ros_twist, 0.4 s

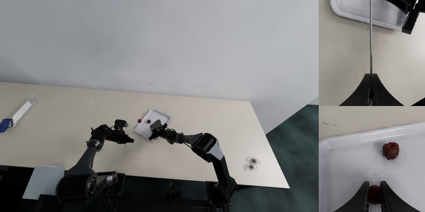R 362 108 33, 54 60 -59, 75 -67 1, 12. L 216 237 141, 25 -39 -89, -28 -91 32, 1. Camera -116 30 919, 62 4 -79, 7 -100 1

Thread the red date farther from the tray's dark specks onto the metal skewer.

right_twist: {linear: {x: 0.085, y: 0.042, z: 0.078}, angular: {x: -0.30, y: -0.82, z: 0.41}}
right_gripper: {position: 0.007}
left_twist: {linear: {x: 0.000, y: 0.000, z: 0.000}, angular: {x: 0.00, y: 0.00, z: 0.00}}
left_gripper: {position: 0.000}
